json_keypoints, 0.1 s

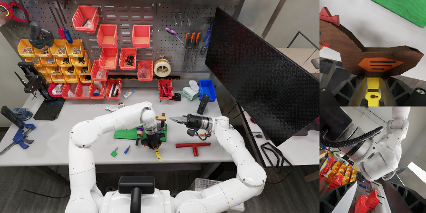R 428 -150 317, 4 98 17, -51 -12 85, 44. L 347 -65 84, -25 -18 -95, 36 -93 8, 16. Camera -81 -61 1046, 62 -2 -78, 0 -100 3
{"right": {"points": [423.3, -268.0, 296.9, 444.5, -145.8, 289.9, 411.7, -153.7, 344.3]}, "left": {"points": [377.1, -42.8, 198.0, 353.3, -81.4, 85.4, 340.3, -48.1, 82.5]}}

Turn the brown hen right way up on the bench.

{"right": {"points": [423.2, -268.4, 296.5, 444.8, -146.2, 289.0, 411.5, -154.3, 344.5]}, "left": {"points": [376.2, -51.6, 182.3, 350.0, -75.2, 67.1, 343.1, -56.4, 66.6]}}
